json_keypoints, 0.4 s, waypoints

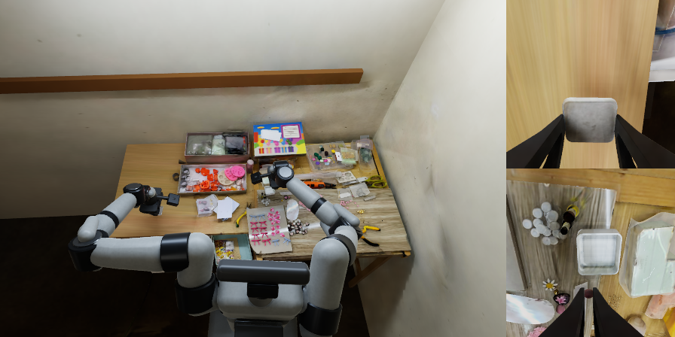R 505 -65 54, -1 0 -100, 98 19 -1, 7. L 361 420 73, -1 0 -100, -100 -2 1, 41. Camera -156 19 1202, 55 1 -84, 5 -100 1
{"right": {"points": [506.5, -64.4, 173.7, 492.3, -67.1, 53.8, 518.5, -62.0, 53.6]}, "left": {"points": [362.6, 420.2, 192.8, 330.9, 419.9, 73.1, 391.8, 420.9, 72.5]}}

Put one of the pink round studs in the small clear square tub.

{"right": {"points": [513.4, -46.5, 159.8, 503.2, -47.9, 39.8, 522.9, -44.4, 39.7]}, "left": {"points": [362.7, 420.1, 192.8, 333.9, 419.9, 73.1, 388.8, 420.7, 72.5]}}
